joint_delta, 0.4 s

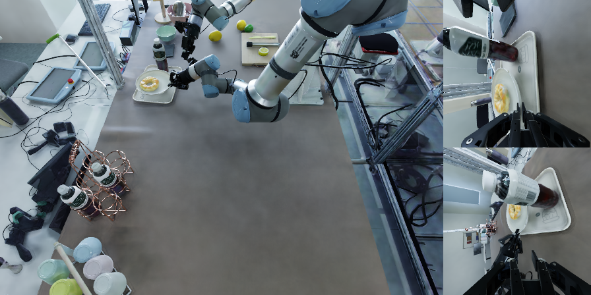R joints 44 -44 78 -206 244 -72, 616 -97 137, 28 76 -59, -21 -55 -81, 35. L joints -30 -143 -51 -146 -64 33, 689 36 53, 79 -15 -59, -59 10 -80, 7. Camera 369 1117 1014, 3 -57 -82, -100 -3 -1

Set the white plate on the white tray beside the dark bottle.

L498497509499488501493
